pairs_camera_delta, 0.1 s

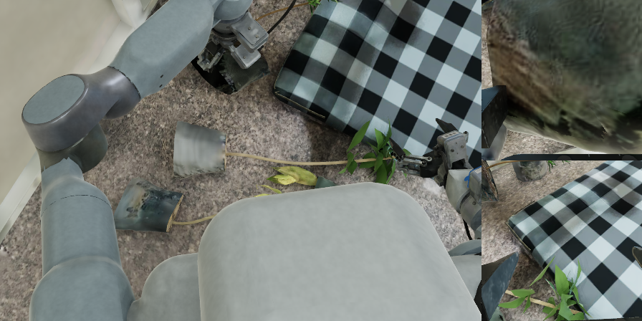R 337 -62 1174, -33 -63 70, 92 -37 10, 101. L -28 -222 1280, -1 20 98, -74 66 -15, 97. Camera 1371, 0 -19 -98

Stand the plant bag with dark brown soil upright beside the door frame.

L: position x=-10 y=-9 z=-3 rotation rx=+4.6 ry=+5.5 rz=-2.1 grip=-22
